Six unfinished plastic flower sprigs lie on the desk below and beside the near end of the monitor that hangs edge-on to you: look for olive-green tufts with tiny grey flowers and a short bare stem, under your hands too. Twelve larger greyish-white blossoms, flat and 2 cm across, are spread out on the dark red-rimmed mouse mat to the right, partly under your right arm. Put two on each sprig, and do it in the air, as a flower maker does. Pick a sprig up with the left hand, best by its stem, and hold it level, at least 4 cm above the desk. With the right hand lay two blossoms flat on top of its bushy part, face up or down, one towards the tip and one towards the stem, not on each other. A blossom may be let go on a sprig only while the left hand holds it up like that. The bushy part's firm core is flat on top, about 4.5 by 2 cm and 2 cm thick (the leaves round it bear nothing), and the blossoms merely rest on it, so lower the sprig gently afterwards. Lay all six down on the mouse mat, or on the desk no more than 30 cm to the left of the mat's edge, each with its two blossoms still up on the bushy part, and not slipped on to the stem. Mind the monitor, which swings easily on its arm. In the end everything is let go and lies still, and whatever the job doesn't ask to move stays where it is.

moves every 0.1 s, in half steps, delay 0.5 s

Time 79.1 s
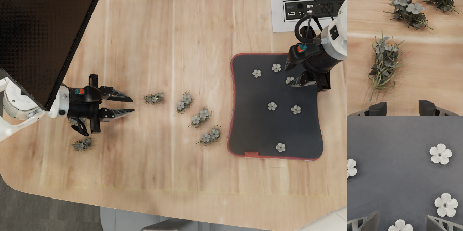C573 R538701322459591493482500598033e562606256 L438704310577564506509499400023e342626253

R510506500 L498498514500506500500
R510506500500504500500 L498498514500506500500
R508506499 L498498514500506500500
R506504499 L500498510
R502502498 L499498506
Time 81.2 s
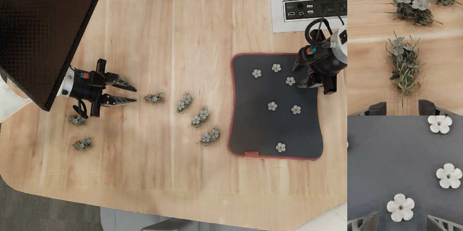C573 R542707323458591495487499599033e561609257 L440707316577564493491501400023e350628262

R500502500498500500466 L502504498500500500477
R500502500500500500480 L500502498500500500490
R500502500500498500482
R500502498500498500482
R500502498500500498482
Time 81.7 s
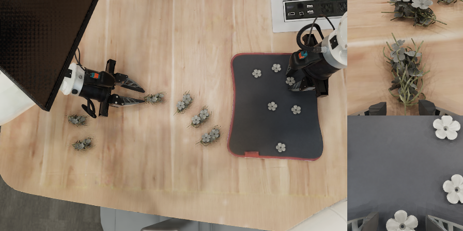C573 R539710322458591495487500599026e560610258 L444709317576564492489500401017e354630265

R500488500 L502490498
R500476500500498500490 L500478498
R489454494502496502490 L504476477500492500498
R478440488502494500490 L507476458500484500498
R458452481502494500490 L511486437500482498498
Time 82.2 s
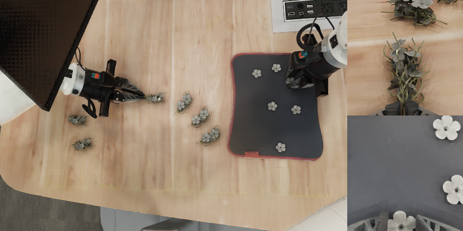C573 R539710322458590494487500599019e560610258 L444709317576564492489500401003e353630265

R445470475502494502490 L513490433500482498498
R442480468500494502490 L512492431500482498498
R444480469 L513492433500480498498
R444482469500494502490 L514494431498480500498
R444482467500494502490 L516492428498480500498
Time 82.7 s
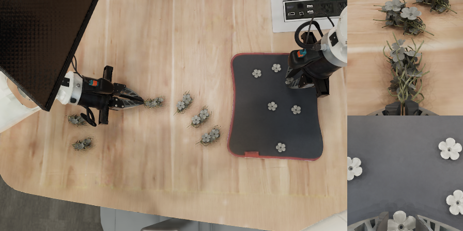C573 R536702320459591493485501599019e563606254 L444706311576565498497500400003e348629260

R444480469502494500490 L521486433500480498498
R444480469502494500490 L525484435498478498498
R442480469502494502490 L534478441498478498498
R444480467 L539472446498478498498
R446480467500494502490 L545466458500478498498
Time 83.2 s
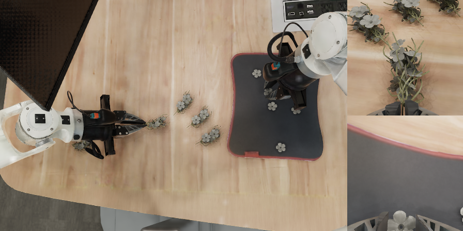C573 R523698311459591491481501598019e566604248 L447705295575565513516501401003e340627248

R444480469500494502490 L553462464500480498498
R444482469502496500490 L545468476498486498498
R444482467502494500490 L534474486499490496498
R444480467502494502490 L516486497
R444480469502494502490 L508494497
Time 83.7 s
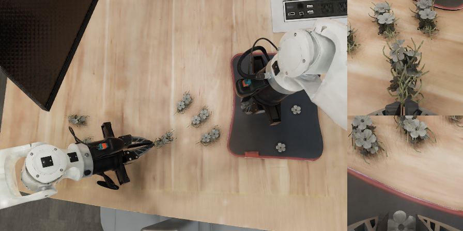C573 R509694302459591490478501597019e567603245 L454700282570565529537501407003e339630241

R444482469
R448482470500496500490
R466486480
R471488487500496502490
R474490488
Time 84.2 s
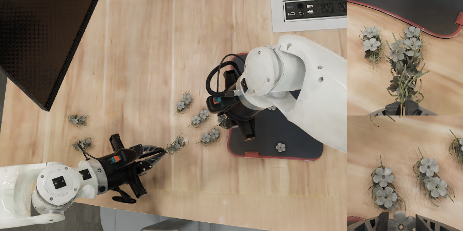C573 R495690294460591489474500597019e567603244 L461695278568564536547500411003e342636242

R473490486
R478492488500498500490
R482492491
R489494496
R489496498
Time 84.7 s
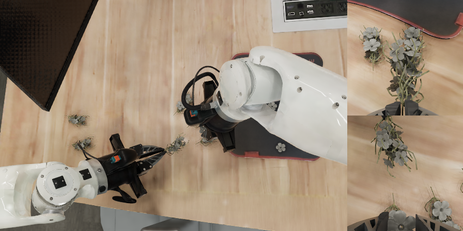C573 R486687288460591488472501596019e567603246 L461695278568564536547500411003e342636242

R489496498502498502490
R489494496
R489494496
R489494496
R491496495
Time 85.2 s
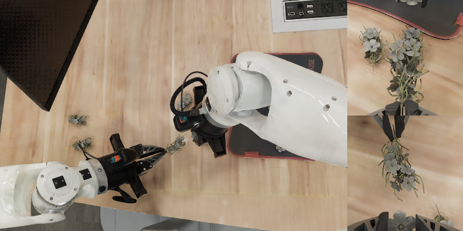C573 R482686285460591487471501596019e566603248 L461695278568564536547500411003e342636242

R496496499
hold
hold
hold
hold
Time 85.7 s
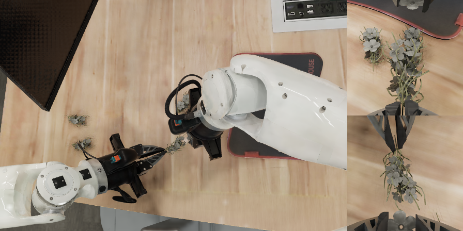C573 R479686284460591488470500596019e566603249 L461695278568564536547500411003e342636242

R486502498
R475506494
R468516489498502500490
R463522488
R478520490
R493518495
R500512498
R500506500
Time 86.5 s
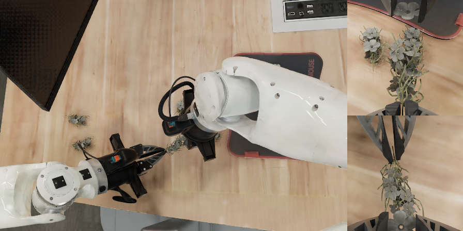C573 R476686283459591488471499596019e565603251 L461695278568564536547500411003e342636242

R500502500502502500516
R502502500502502500516
R502502498500500500513
hold
hold
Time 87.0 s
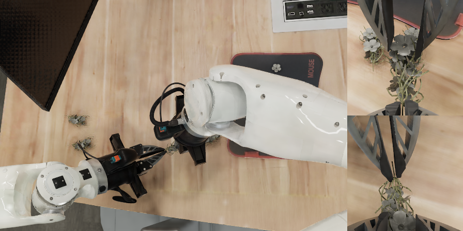C573 R472690282459590487471500596019e563605255 L461695278568564536547500411003e342636242

hold
hold
hold
hold
R502486500
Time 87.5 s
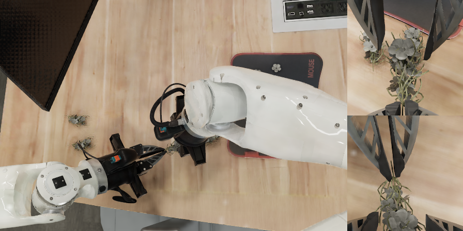C573 R472690282459591488472500596033e563605254 L461695278568564536547500411003e342636242

R502472500
R527472503
R553480503
R568494504
R567502502
R567512502
R565518503
R567522502
R567524501
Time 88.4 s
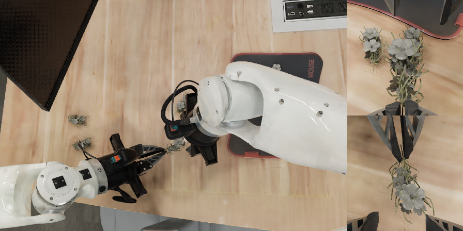C573 R479686282459590488472500596033e566603247 L461695278568564536547500411003e342636242

R567524501
R567524501
R567524501
R567524501
R567524501
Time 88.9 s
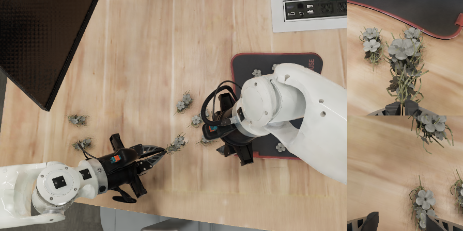C573 R496690282459590488471499596033e570603234 L461695278568564536547500411003e342636242

R569524500
R569522500
R563522501
R541514501
R533512500
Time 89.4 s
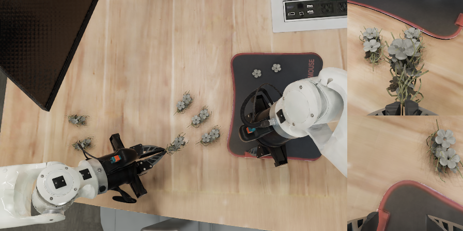C573 R512695282459590488471499596033e571603226 L461695278568564536547500411003e342636242

R533510500
R535512500
R526510499
R520508501
R512504500
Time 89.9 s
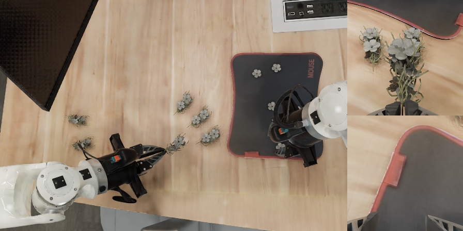C573 R526700282459590488472500596033e571603223 L461695278568564536547500411003e342636242

R510502500
R512504500
R516506501
R516506501
R513504502
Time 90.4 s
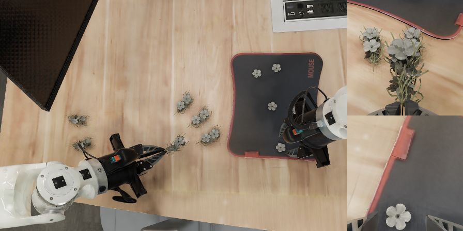C573 R532702282459590488472500596033e571603223 L461695278568564536547500411003e342636242

R506502501
hold
hold
hold
R494508499
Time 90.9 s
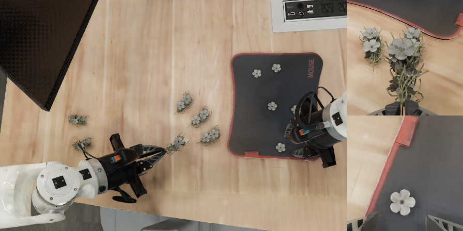C573 R536703282459590488472500596033e571603223 L461695278568564536547500411003e342636242

R487514496
R481522493
R476528492
R481522493
R487514494
R491510497
R493508497
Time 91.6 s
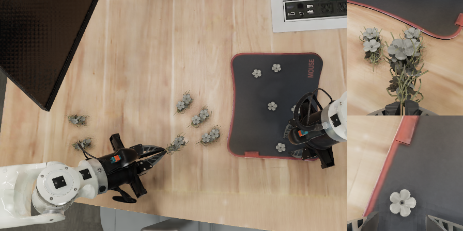C573 R535706282459591489472499596033e571603224 L461695278568564536547500411003e342636242

R496504499500500500466
R498502500500500500466
R502498500500500498480
R502496500500500498482
R502496500500500500482
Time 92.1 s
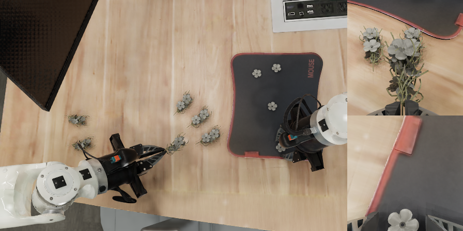C573 R531710281459591488472500596033e571604226 L461695278568564536547500411003e342636242

R500498502500500500482
R501486504
R501472504
R483452507
R468438505
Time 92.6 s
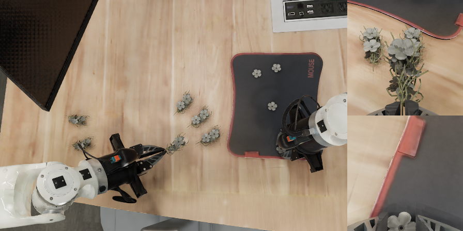C573 R531710280459591488472500596019e571604226 L461695278568564536547500411003e342636242

R451448509
R439466509
R432476506
R432476508
R434476507
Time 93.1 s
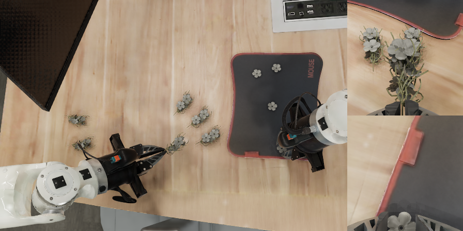C573 R529704280460591487472501596019e571603224 L461695278568564536547500411003e342636242

R434476505
R434476505
R434476505
R434476505
R434476505
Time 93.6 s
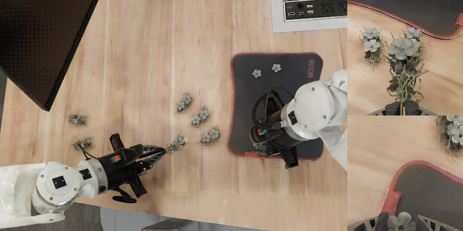C573 R515696281460591487472501596019e571603225 L461695278568564536547500411003e342636242

R434476505
R440478506
R460484505
R468486504
R470488503
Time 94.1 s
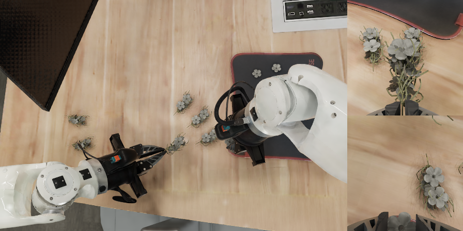C573 R499691282460591488472501596019e570603233 L461695278568564536547500411003e342636242

R470488503
R476490502
R480490501
R488492502
R488494502
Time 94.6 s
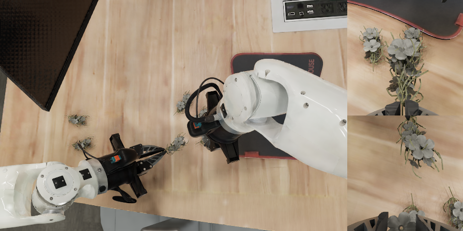C573 R487687283460591488472501596019e568603242 L461695278568564536547500411003e342636242

R486494502
R484492503
R484492503
R488494502
R494494501
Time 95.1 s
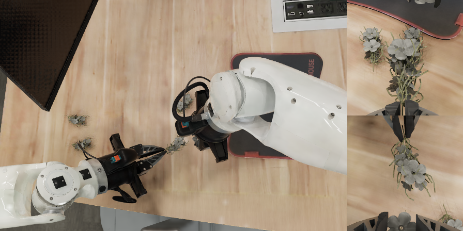C573 R482686283460591488472501596019e567603246 L461695278568564536547500411003e342636242

R498496500
hold
hold
hold
R487500498
